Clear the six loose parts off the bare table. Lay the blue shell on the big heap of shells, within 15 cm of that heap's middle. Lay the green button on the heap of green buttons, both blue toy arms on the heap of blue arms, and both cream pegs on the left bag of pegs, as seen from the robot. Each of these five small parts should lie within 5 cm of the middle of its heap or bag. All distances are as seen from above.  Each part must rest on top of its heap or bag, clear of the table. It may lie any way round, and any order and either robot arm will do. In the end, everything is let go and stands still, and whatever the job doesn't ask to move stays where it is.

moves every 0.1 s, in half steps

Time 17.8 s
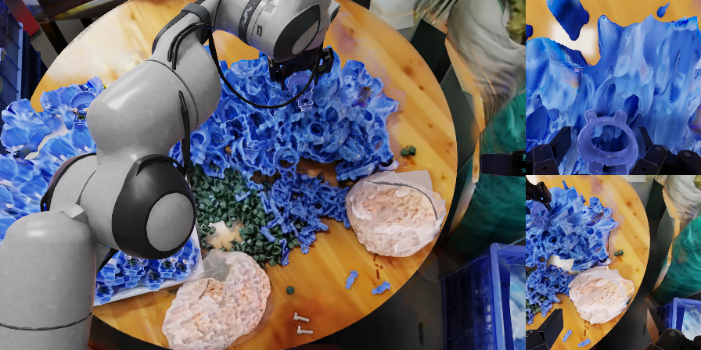C564 R592646324496588548600501505089e584601173 L521709407503600509599496517073e455631300

L506494494
L504494495
L501496496
L499482496
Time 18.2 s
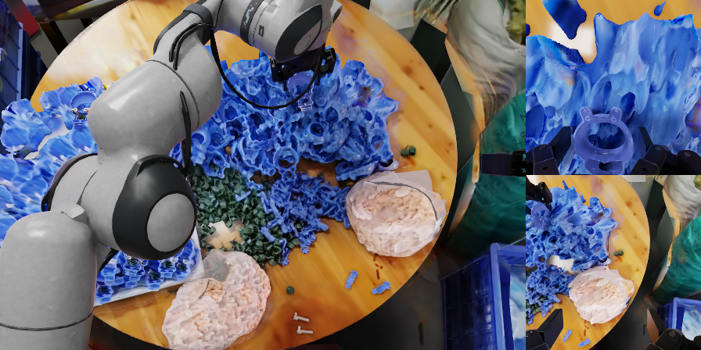C564 R592646324496588548600501505089e584601173 L522708407503600509599495516073e456630300

L497466495
L503462470499502502500
L510462442497506501500
L521488395497512503466
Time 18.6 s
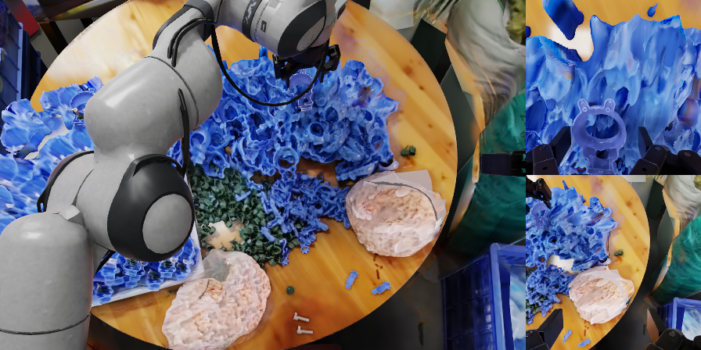C564 R592646324496588548600501505089e584601173 L524704406504599510599495515073e456628299

L524510357495516503466
L525534328495520503468
L519548309495522503477
L513554299496526505486
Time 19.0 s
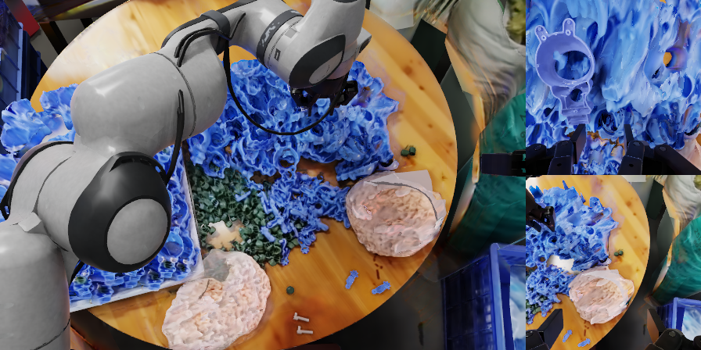C564 R592646324496588548600501505089e584601173 L533707384504600506600496500041e452614293

L508556297496528505495
L507552299497528503500
L508550303497530503500
L508548308499530502500
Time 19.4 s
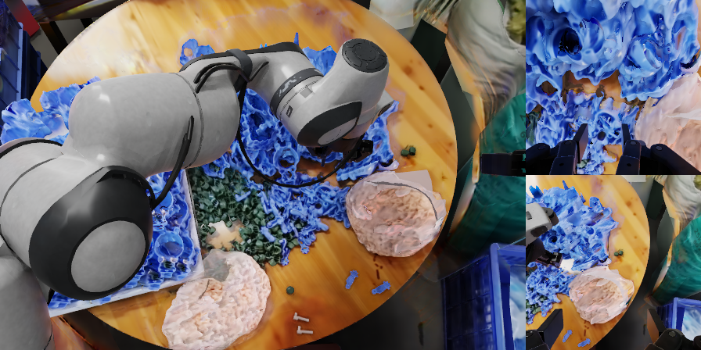C564 R592646324496588548600501505089e584601173 L539715359502600503599498484039e451604287

L509546312499532502500
L510546316499532502500
L512544321501534503500
L517546327501532503500
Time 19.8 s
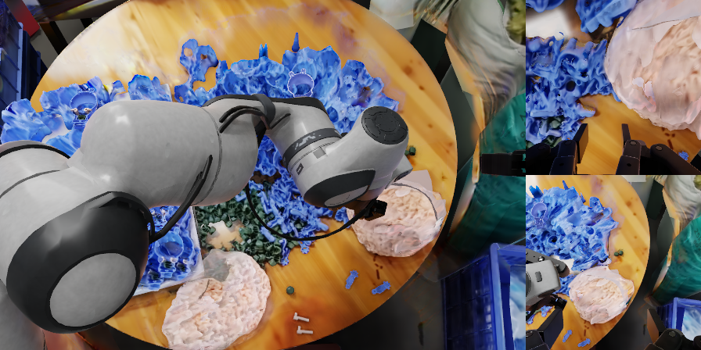C564 R592646324496588548600501505089e584601173 L545724327501600499594499465039e453598280

L520546330504530501500
L517548354504524501500
L512548376504518499500
L503546423504510499500
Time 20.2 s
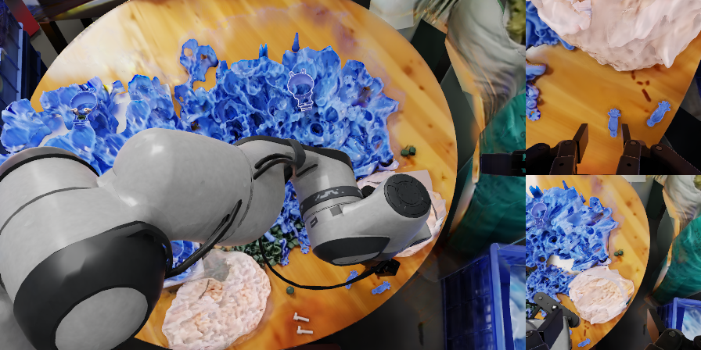C564 R592646324496588548600501505089e584601173 L550731304499600498587500451039e457597277

L495544463
L492532493
L492522504503494497500
L496514505501494496500
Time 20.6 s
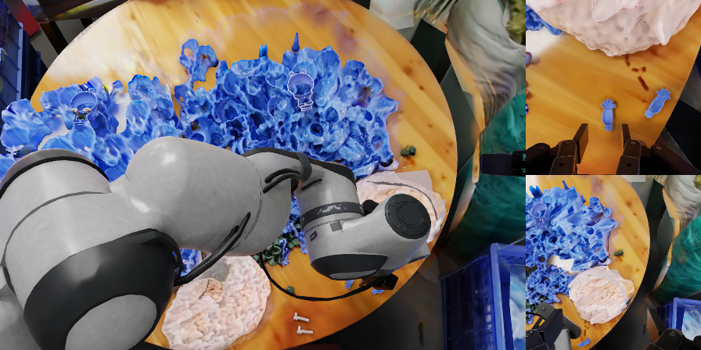C564 R592646324496588548600501505089e584601173 L549735301498600499586501448039e459597276

L499512502502494494500
L502510501502494494500
L502510501502494494500
L498508499501494496500
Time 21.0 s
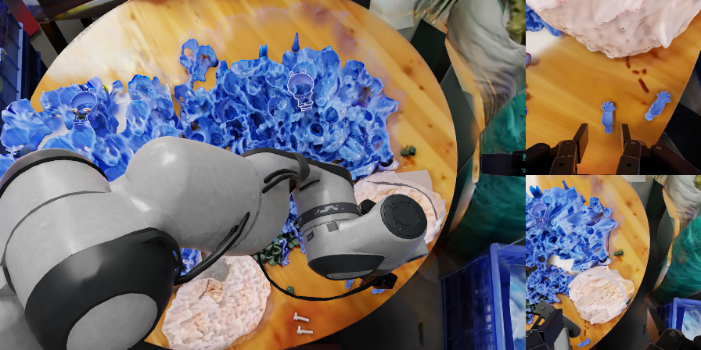C564 R592646324496588548600501505089e584601173 L549736301500600499586500450039e459597276

L498506499
hold
hold
hold
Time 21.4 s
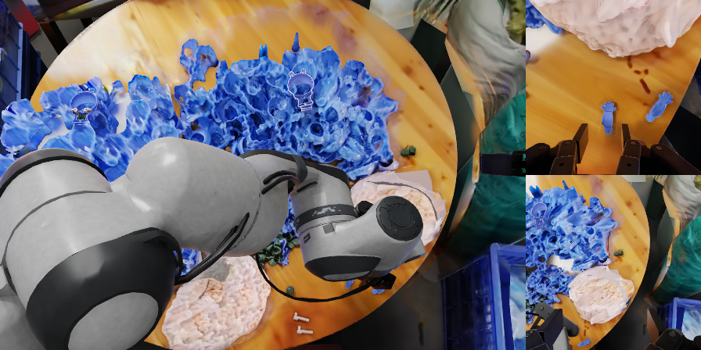C564 R592646324496588548600501505089e584601173 L549736301501600499587499451039e459597276

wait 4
L501510503
L506520502501498503500
L508530501
L511536497
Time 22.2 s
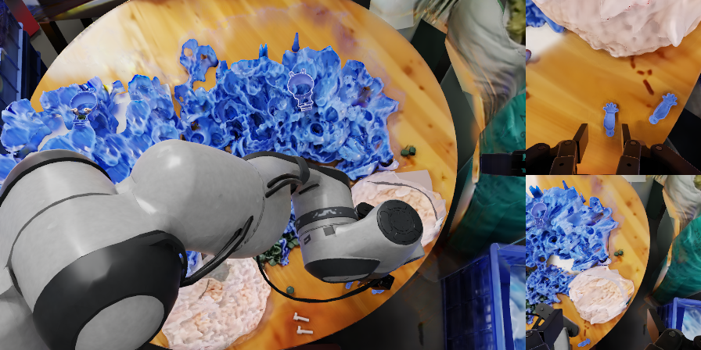C564 R592646324496588548600501505089e584601173 L548738301499600501587501452039e460598276

L513536498
L514534502
L513530504
L511524504
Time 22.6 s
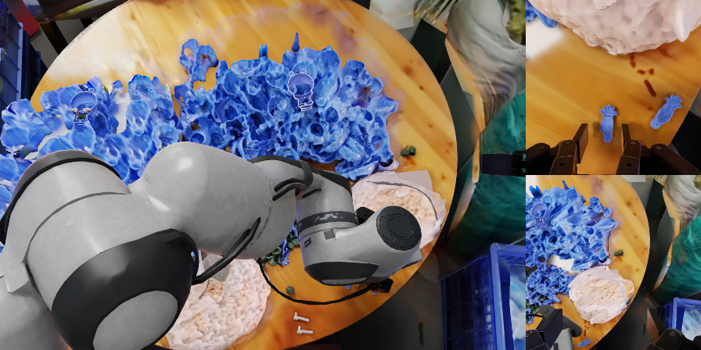C564 R592646324496588548600501505089e584601173 L549742301499600501588501452039e462600277

L511520504
L512518502
L510516503
L510514503
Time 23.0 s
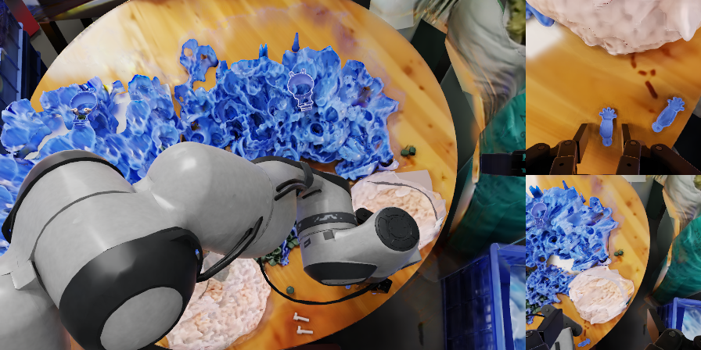C564 R592646324496588548600501505089e584601173 L549744301499600501588501452039e463601278

L506512502
L503510503
L504508501
L504508501
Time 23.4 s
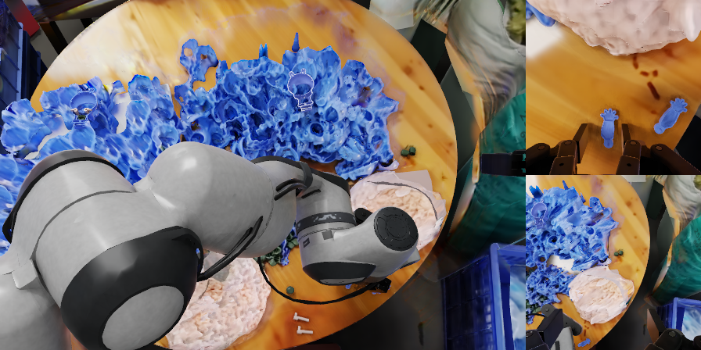C564 R592646324496588548600501505089e584601173 L548744301499600501588501452039e463601278

L506508500
L506508500
L506508500
L506506500
L506506502
L506502502
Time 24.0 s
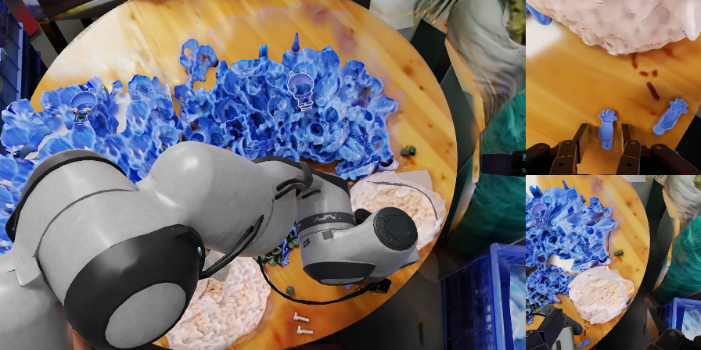C564 R592646324496588548600501505089e584601173 L549745301499600500588501452039e463602279

hold
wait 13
L496500499
L496500501
L496500501
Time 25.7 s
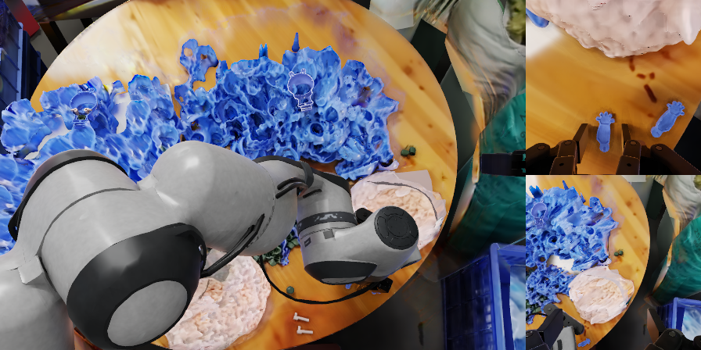C564 R592646324496588548600501505089e584601173 L550745301500600500588500452039e463602279

L496500499500500500461
L496500501500500500461
L496500501500500500464
L496500499500500500473
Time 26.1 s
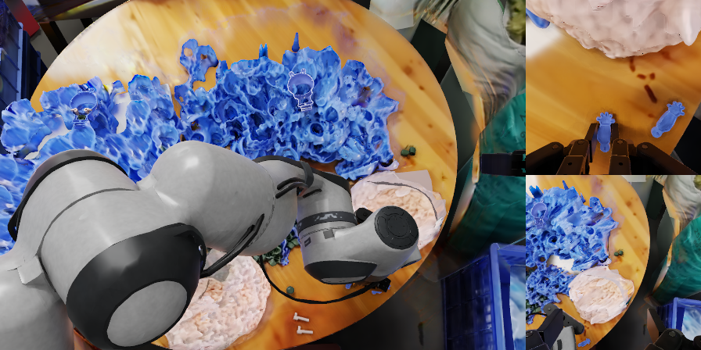C564 R592646324496588548600501505089e584601173 L549745301500600500588500452016e463602279

L496500499500500500482
L496500499500500500488
L496500499500500500488
L496500499500500500488
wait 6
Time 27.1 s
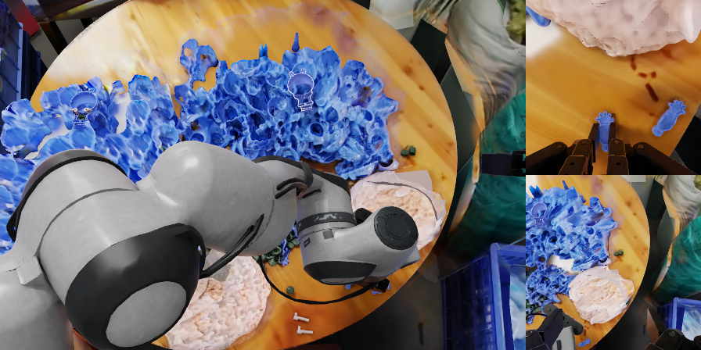C564 R592646324496588548600501505089e584601173 L549745301499600500588500452013e463602279

hold
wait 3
L502486501
L502470501
L494448519500502500490
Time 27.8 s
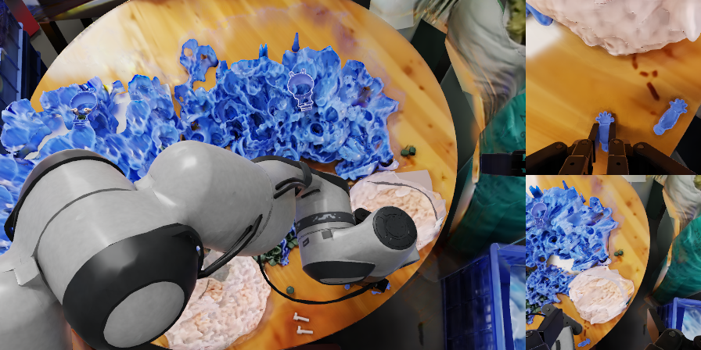C564 R592646324496588548600501505089e584601173 L549744301500600500588500452013e462601279

L486428538500506500490
L463426578499514502490
L444432612499522502490
L429448637497528501490
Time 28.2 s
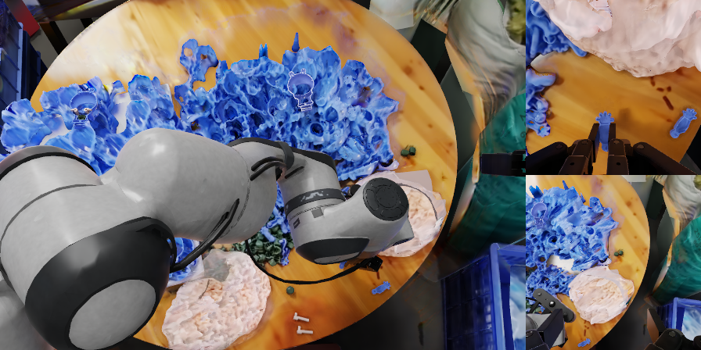C564 R592646324496588548600501505089e584601173 L543736313500600502584500446013e456597278

L428460649497530501490
L436476643495532503490
L447486634495532503490
L469504604494528500490
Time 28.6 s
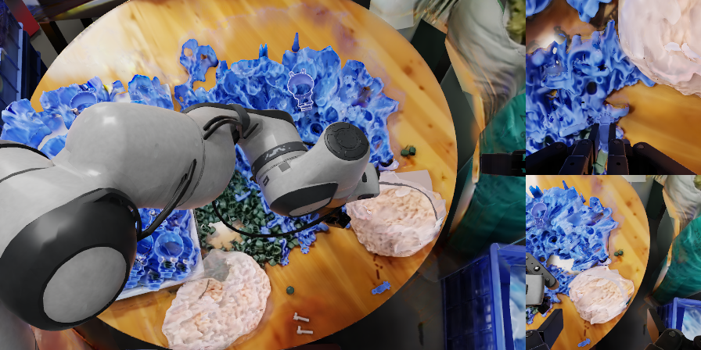C564 R592646324496588548600501505089e584601173 L530731335500600503575502434013e448597281

L488522578492524499490
L503536543492516499490
L514540523492510499490
L519536512494506500490
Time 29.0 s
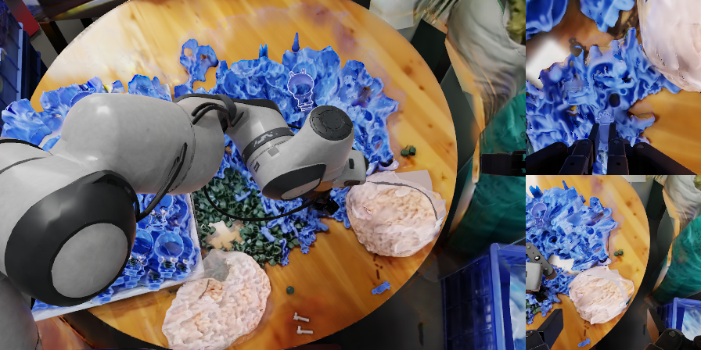C564 R592646324496588548600501505089e584601173 L527735341500600501571501429013e447601285

L519528512
L519518514
L518512516
L518508516
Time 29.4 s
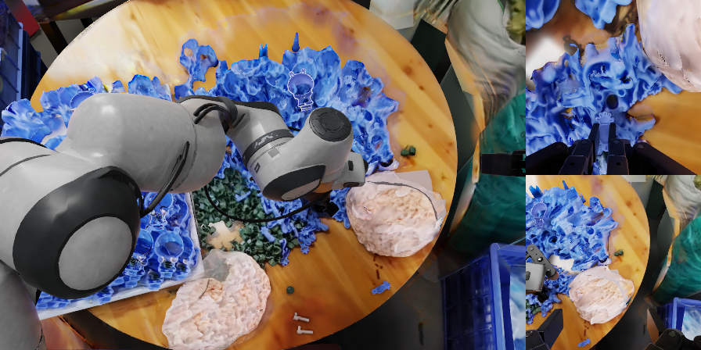C564 R592646324496588548600501505089e584601173 L527737341500600500571500429013e447602286

L518506516
L517506514
L517506514
L513506511
L508506507
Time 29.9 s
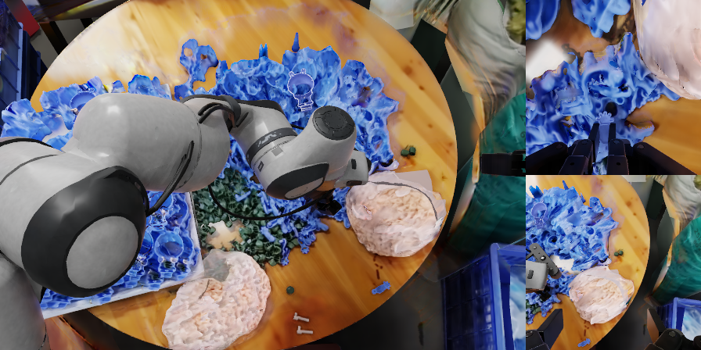C564 R592646324496588548600501505089e584601173 L529737342501600500570500428013e448603287

L503504503
hold
hold
L496498499
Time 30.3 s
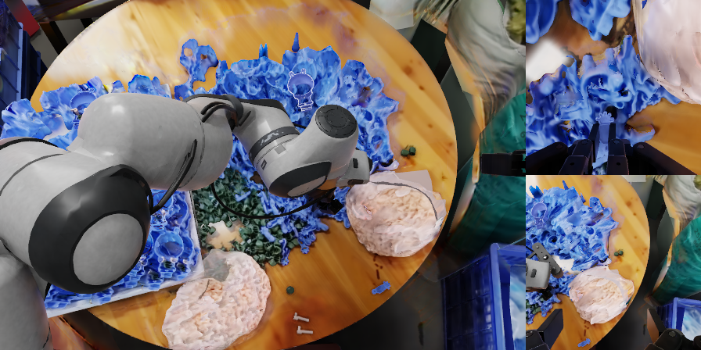C564 R592646324496588548600501505089e584601173 L530738343500600500569500428013e449605288

L496496499
L496496499
L498496499
L498496499
L498496499
L498496499
L498496499
L498496499
L498496499
L499498497
L497498497
L497498497
L497498497
L497498497
L497498497
L497500497
L497500495
L499502496
hold
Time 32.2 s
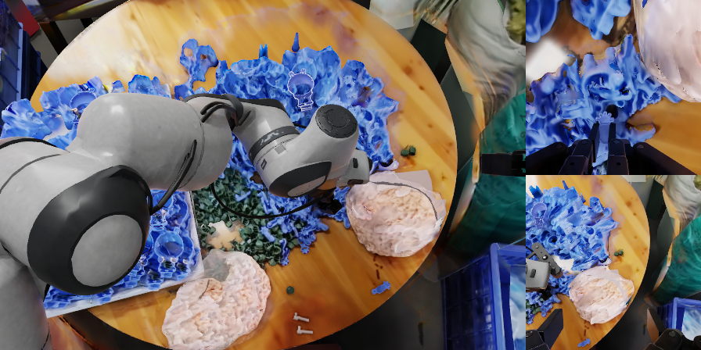C564 R592646324496588548600501505089e584601173 L529738343500600500569500428013e449604288

hold
hold
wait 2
L500500500500500500514
L500500500500500500513
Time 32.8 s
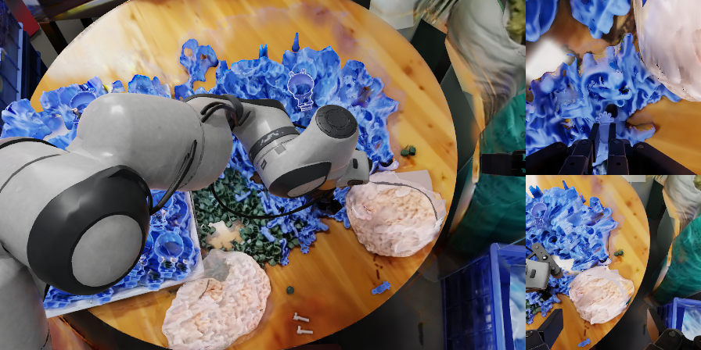C564 R592646324496588548600501505089e584601173 L529738343500600500569500428016e449604287

L500500500500500500513
L500500500500500500506
hold
hold
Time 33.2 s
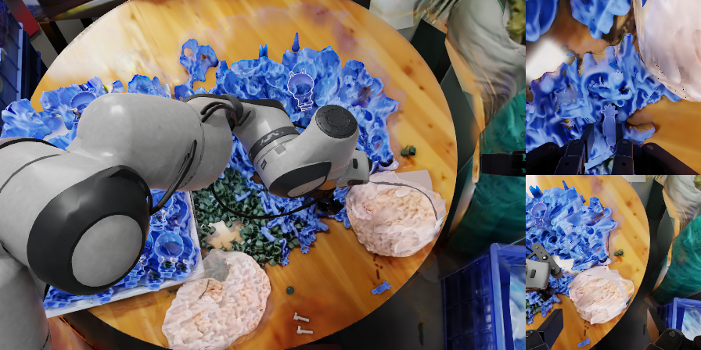C564 R592646324496588548600501505089e584601173 L529738343500600500569500428026e449604287

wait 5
L502484501
L503468499
L520456475500504500500
L537450451500508500500
L565460407499518502513
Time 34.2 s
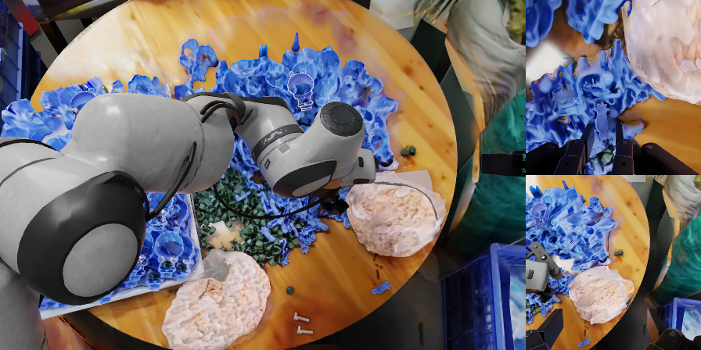C564 R592646324496588548600501505089e584601173 L533733340501600500568499427027e449601285

L585472378499526502513
L602486356499532504511
L608496350499534504500
L610500350501534503500
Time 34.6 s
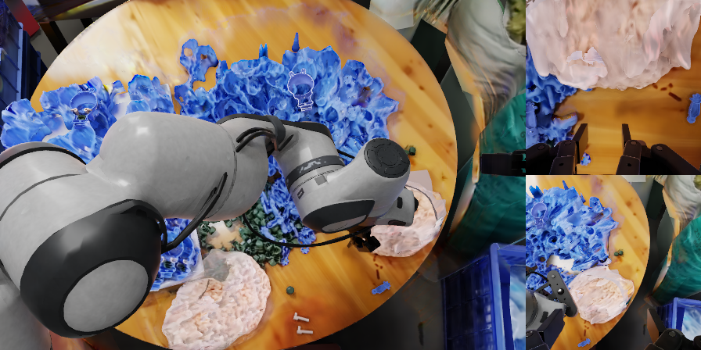C564 R592646324496588548600501505089e584601173 L548730319501600499555499416039e456599280

L608502356501532503500
L595510379504528501500
L584520401504524501500
L559534441504514501500
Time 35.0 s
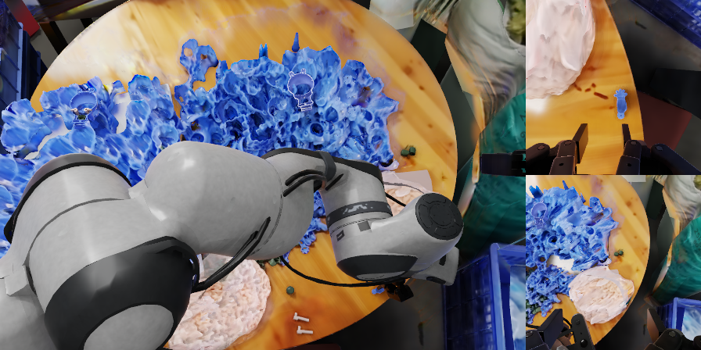C564 R592646324496588548600501505089e584601173 L561730298500600500540500408039e464599275

L540546473502506501500
L525542500
L521534513
L522524515
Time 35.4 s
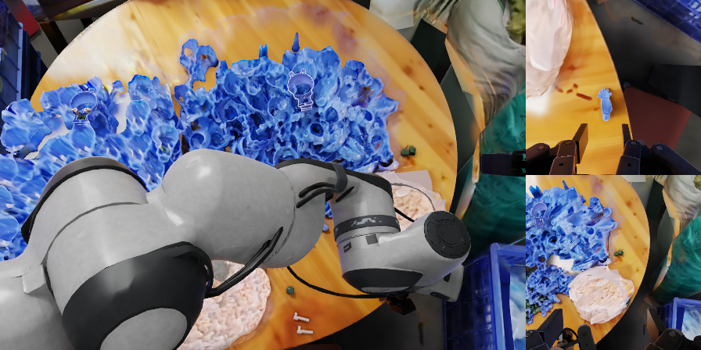C564 R592646324496588548600501505089e584601173 L562734295498600499538500407039e466601275

L525516514
L526512510
L525512506
L518510502
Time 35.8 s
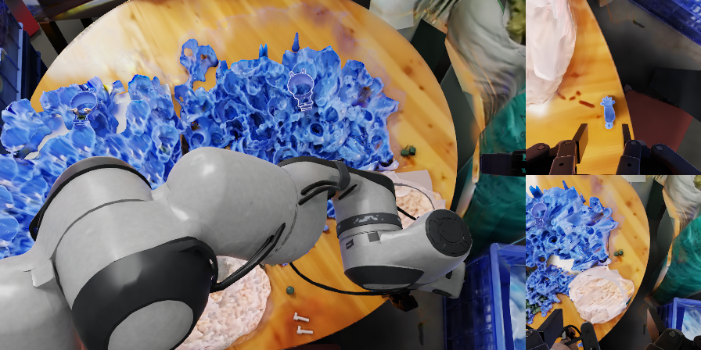C564 R592646324496588548600501505089e584601173 L564735296499600500539501408039e467603277

L511508499
L504504499
hold
L497496501
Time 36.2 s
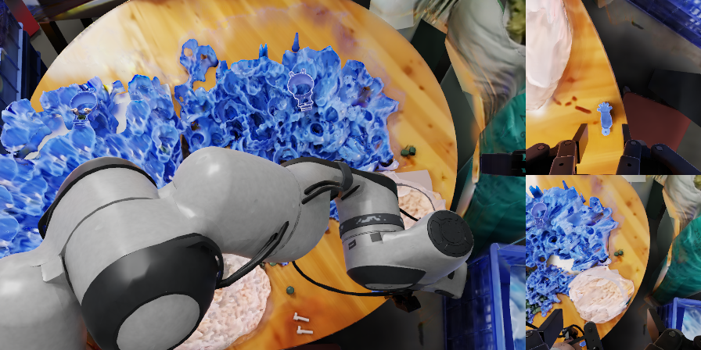C564 R592646324496588548600501505089e584601173 L565736296500600500539500408039e468604278

L497496501
L497496501
L496496501
L496496501
L496496501
L496496501
L496496501
L496496501
L496496501
L496496499
L496498499
L494500498
L494500498
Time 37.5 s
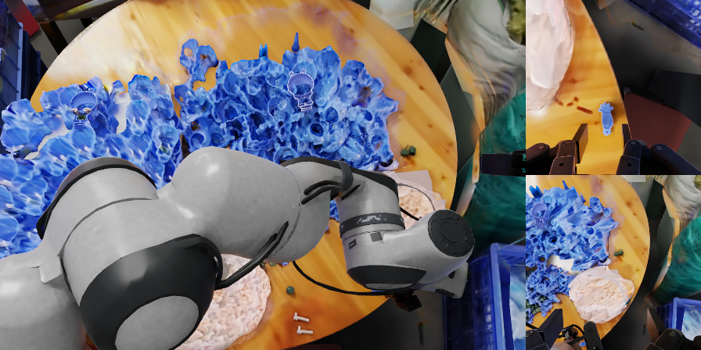C564 R592646324496588548600501505089e584601173 L566736297500600500539500408039e468604278

L496500499
L498500499
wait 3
L503512499
L505524497
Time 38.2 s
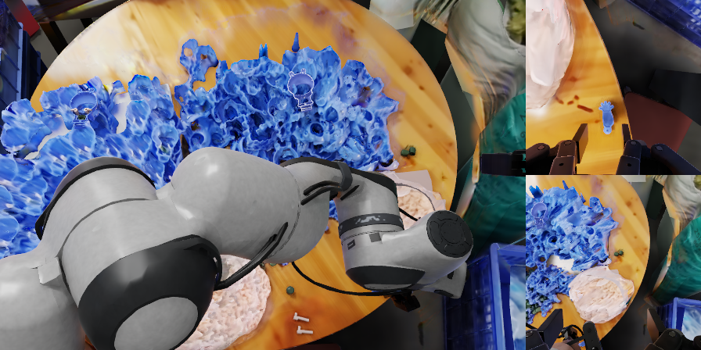C564 R592646324496588548600501505089e584601173 L565736297500600500539500408039e468604277

L508534496
L509540497498498499500
L514542494
L516542495
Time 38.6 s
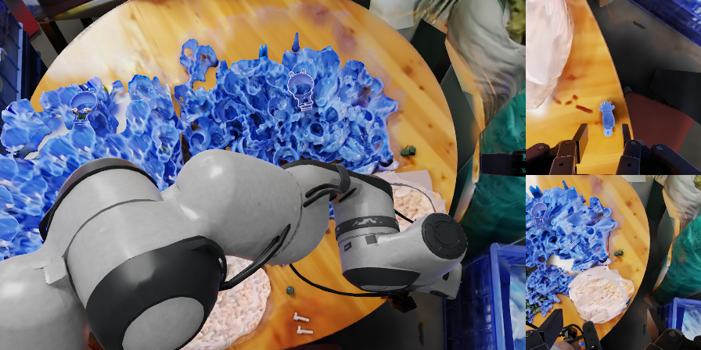C564 R592646324496588548600501505089e584601173 L564739296500600500539500408039e469605278

L516540497
L515536498
L517530499
L518528502
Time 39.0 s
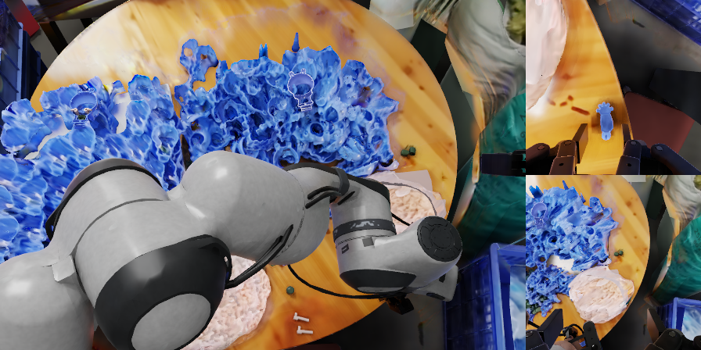C564 R592646324496588548600501505089e584601173 L564742296500600500539500408039e470606278

L516524501
L516522501
L515520500
L513520500
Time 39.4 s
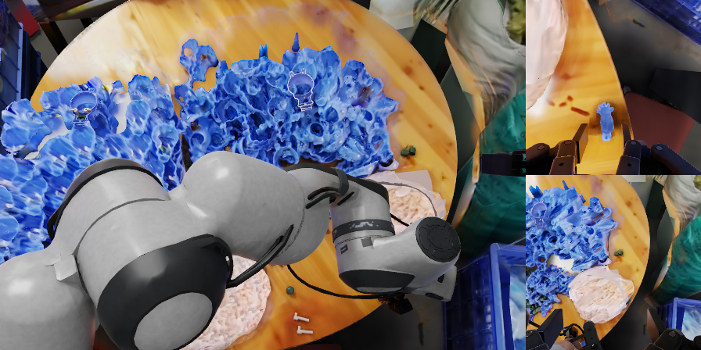C564 R592646324496588548600501505089e584601173 L564743296500600500539500408039e470607278

L513518500
L513518500
L513518498
L513518498
L513518498
L513516498
L513512500
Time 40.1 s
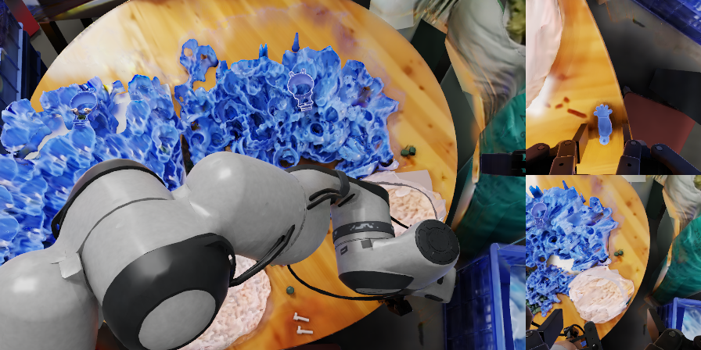C564 R592646324496588548600501505089e584601173 L564745296500600500540500408039e471608279

L510506503
L507502504
L500500500
hold
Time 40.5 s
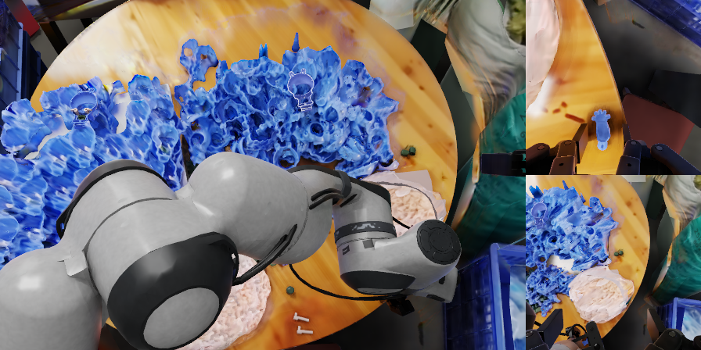C564 R592646324496588548600501505089e584601173 L565745296500600500540499408039e471609279

hold
hold
L498500499500500500461
L498500499500500500461
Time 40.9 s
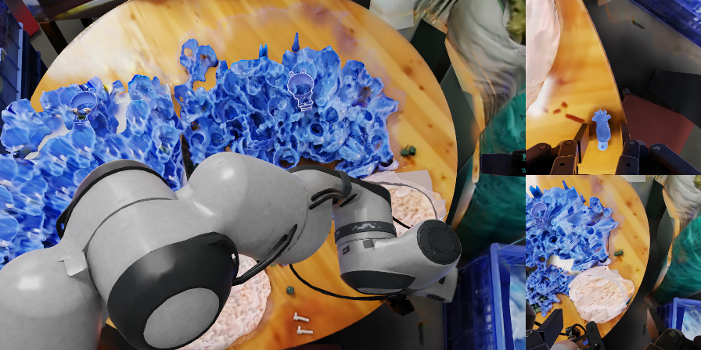C564 R592646324496588548600501505089e584601173 L565745296500600500540500408032e471609279

L497500497500500500463
L495502494500500500473
L496502492497500501482
L496502492497500501487
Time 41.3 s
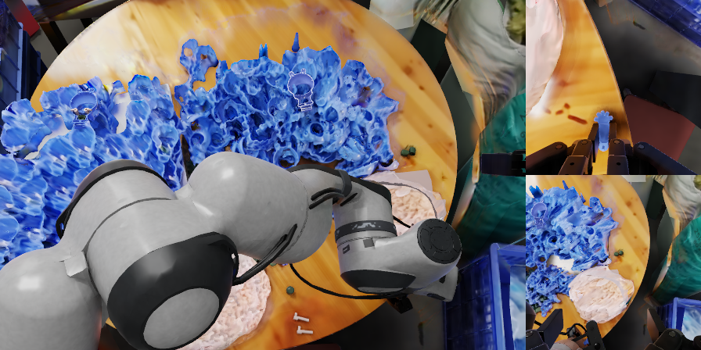C564 R592646324496588548600501505089e584601173 L565745296501600500540500408013e471608279

L496502492497500501487
L496502492497500501487
L496502492
L496502492
L496502492
L496502492
L496502492
L496502492
L496502492
L496502492
L496502492
L496502492
L496502492
L496502492
L496488492
L496472492
L482450509497490501490
L468428528499480502490
L443422560501462503490
